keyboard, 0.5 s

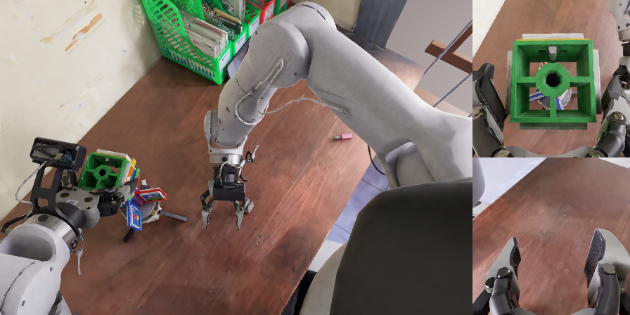R -33 763 118, -4 31 -95, -100 -3 3, 71. L -241 554 177, 13 62 77, 98 1 -18, 101. Camera 903, 0 93 36, 100 0 0

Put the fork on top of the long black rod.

L> f16 x39
